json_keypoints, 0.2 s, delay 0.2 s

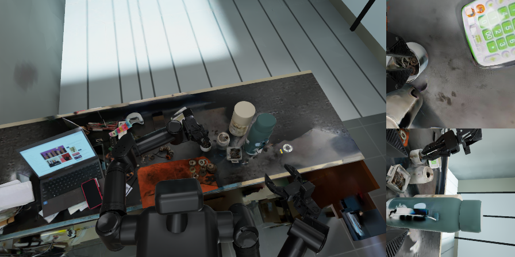R 270 -434 226, 89 39 -24, 41 -91 0, 103. L 490 -133 61, 8 -30 -95, 33 -89 30, 19. Camera -93 -48 1276, 48 -2 -87, -3 -100 0
{"right": {"points": [163.9, -481.4, 255.4, 245.2, -377.9, 226.2, 295.2, -490.3, 226.0]}, "left": {"points": [481.2, -97.4, 175.0, 496.6, -150.1, 66.6, 483.8, -115.6, 54.8]}}

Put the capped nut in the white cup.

{"left": {"points": [465.4, -60.7, 197.1, 482.0, -111.5, 87.8, 467.0, -77.6, 76.7]}}
